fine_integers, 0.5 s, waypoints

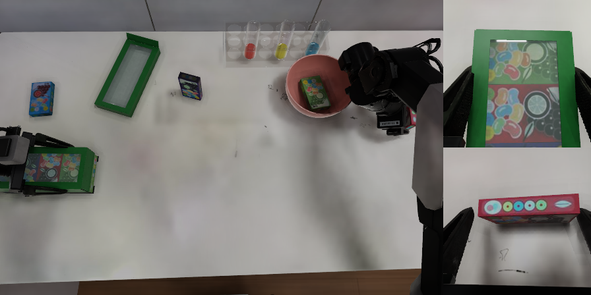R 454 -400 35, 10 -78 -62, -97 8 -25, 96. L 329 330 54, -2 -78 -62, -100 3 -1, 86. Camera 183 14 622, 30 -1 -95, -2 -100 0
45374,-39986,3516,15690,-19096,10129,9608,32860,32982,5353,16555,-17056,8078,8641

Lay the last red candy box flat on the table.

45334,-40251,3413,15623,-19158,10168,8100,32858,32981,5323,16554,-17048,8073,8044
